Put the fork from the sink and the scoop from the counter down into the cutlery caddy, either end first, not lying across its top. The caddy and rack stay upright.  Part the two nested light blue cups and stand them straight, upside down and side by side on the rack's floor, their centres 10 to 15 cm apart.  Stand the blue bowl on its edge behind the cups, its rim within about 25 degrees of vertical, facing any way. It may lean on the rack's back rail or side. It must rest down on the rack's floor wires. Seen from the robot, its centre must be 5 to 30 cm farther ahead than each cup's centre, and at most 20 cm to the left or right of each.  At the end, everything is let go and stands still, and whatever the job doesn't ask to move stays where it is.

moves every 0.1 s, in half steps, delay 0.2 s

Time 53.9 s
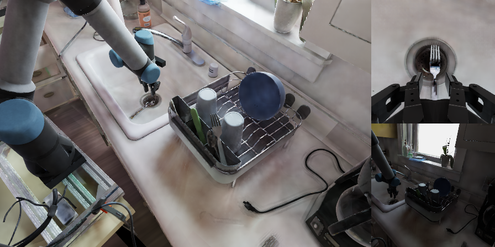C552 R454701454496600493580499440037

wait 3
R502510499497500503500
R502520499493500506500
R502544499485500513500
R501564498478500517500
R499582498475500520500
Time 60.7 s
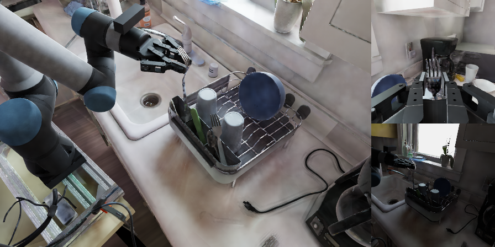C552 R501588362590515460459500409024

R508622477521500508490
R509626468525500507490
R510624462524500505490
R508606464524500503490
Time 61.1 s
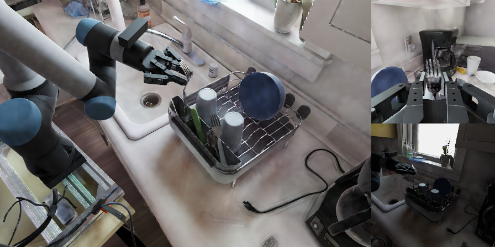C552 R502599360590521461459506409024

R507588467520500503490
R503566474515500502490
R501548481511500503490
R500532487507500502490
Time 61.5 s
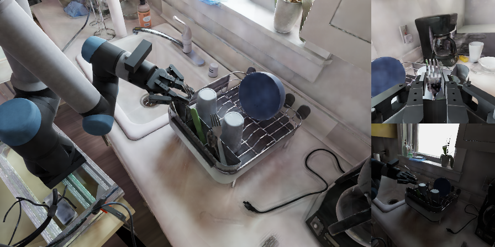C552 R503612355590525463459514410024

R498520494
R499512496502500501526
R498508499502500501526
R498506499501500502526
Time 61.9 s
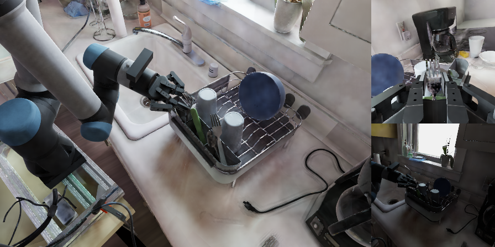C552 R504614354589526464459516410024

R498504501501500502526
R498504501501500502525
R498502501500500500510
hold
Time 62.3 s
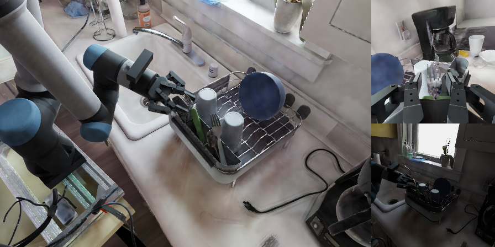C552 R503615354589527464459517410050

hold
hold
R491496505
R483494507
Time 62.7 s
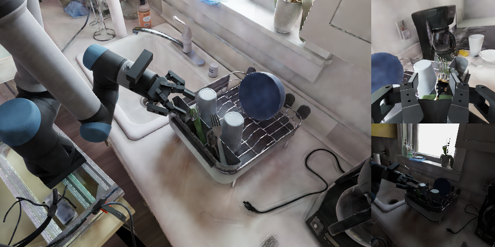C552 R503615354589527464459517410050

R463478515
R444462522
R425432530
R411408536
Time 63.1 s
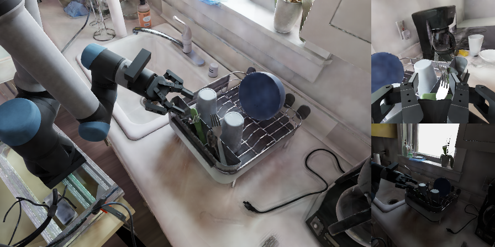C552 R501614355589527464459517410050

R410392534
R414382533
R429396527
R443414521
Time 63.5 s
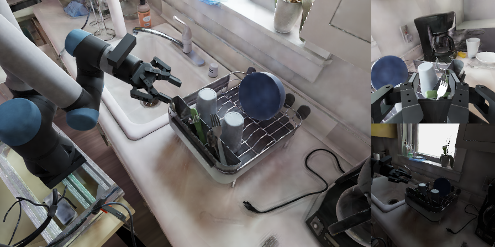C552 R490601360589527464459517410050

R462440513
R478462509
R488476503
R494486502
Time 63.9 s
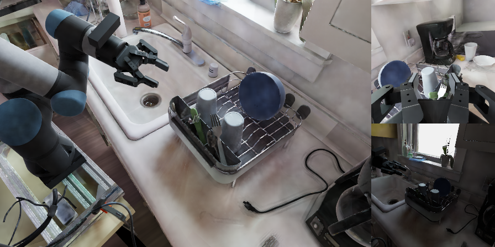C552 R484594362589527464459516410050

R498490501
R500492500
R501494502
R501496502
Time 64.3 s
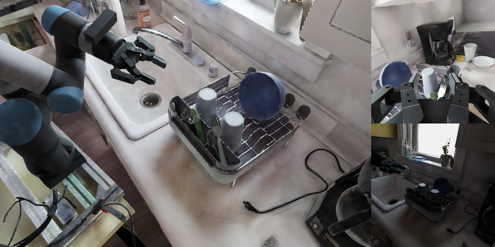C552 R483593362589527464459516410050

hold
hold
hold
hold
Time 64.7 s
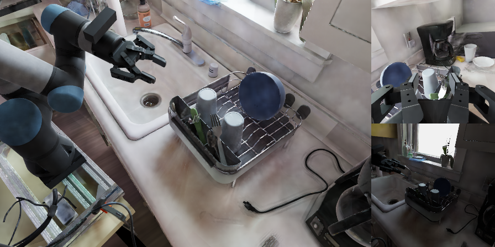C552 R484592362589527464459517410050

hold
hold
hold
hold
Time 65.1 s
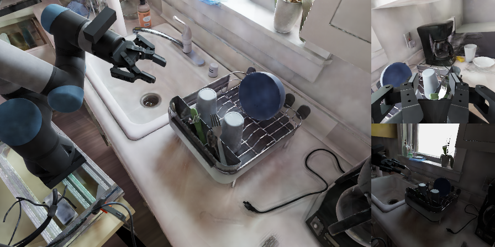C552 R484592362589527464459517410050

hold
hold
hold
hold
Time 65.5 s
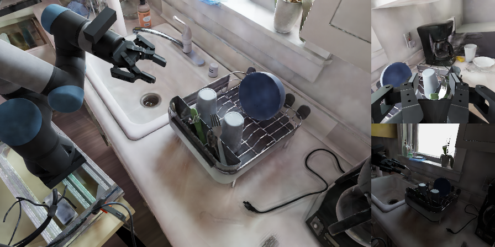C552 R484592362589527464459517410050

hold
hold
hold
hold
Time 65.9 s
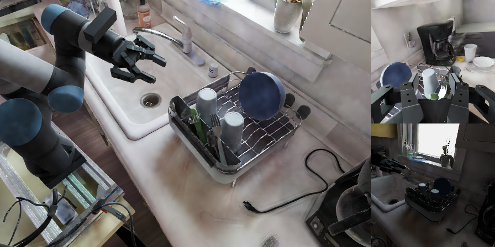C552 R484592362589527464459517410050

done
